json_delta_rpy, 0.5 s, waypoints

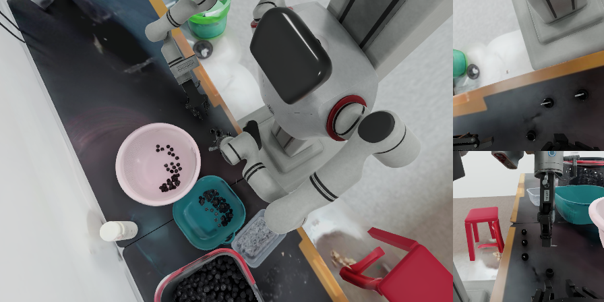R 220 -172 50, -1 87 -50, 100 1 0, 23. L 219 -57 40, -3 -40 -92, 28 88 -39, 0. Camera 346 219 1046, -13 -22 -97, -86 50 0

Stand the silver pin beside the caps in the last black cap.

{"right": {"position": {"x": -0.1, "y": 0.0, "z": -0.1}, "grip": 0.35}, "left": {"position": {"x": -1.3, "y": -2.9, "z": 1.7}, "rotation": {"roll": -5.2, "pitch": 10.1, "yaw": 17.2}}}
